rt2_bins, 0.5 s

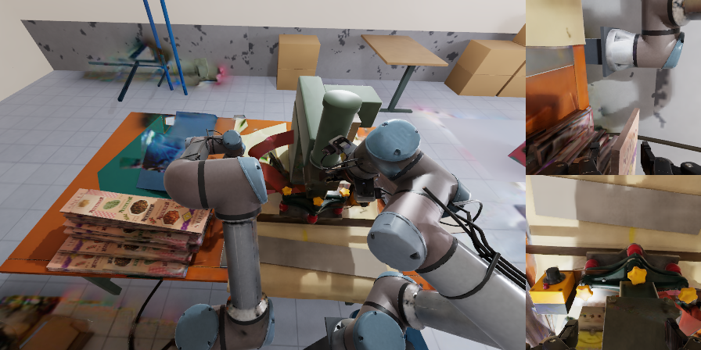R 373 -161 413, 46 -2 -89, -2 100 -3, 87. L 412 307 172, -87 34 -36, -37 5 93, 46. Camera -87 72 920, 68 1 -73, 4 -100 2

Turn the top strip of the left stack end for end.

0 128 128 128 128 128 128 1 125 129 127 128 128 128 123
